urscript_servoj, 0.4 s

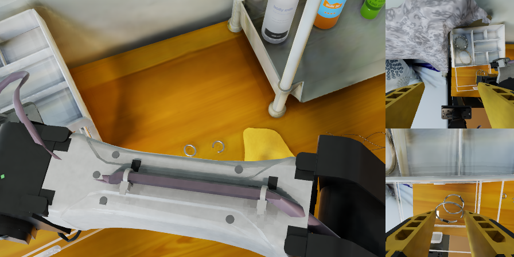R joints 56 112 98 -63 12 51, 269 101 132, 29 6 -95, 7 -100 -4, 47. L joints 12 78 99 -83 7 10, 282 268 310, 47 -2 -88, -1 -100 2, 94. Camera 68 1 743, 32 -14 -94, -39 -92 0
servoj([0.9690, 1.9610, 1.7088, -1.1029, 0.2163, 0.8852]) # right
rq_move(127) # right
servoj([0.2089, 1.3563, 1.7205, -1.4545, 0.1255, 0.1813]) # left
rq_move(1) # left

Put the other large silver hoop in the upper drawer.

servoj([0.9703, 1.9916, 1.6687, -1.0845, 0.2343, 0.8843]) # right
rq_move(142) # right
rq_move(0) # left
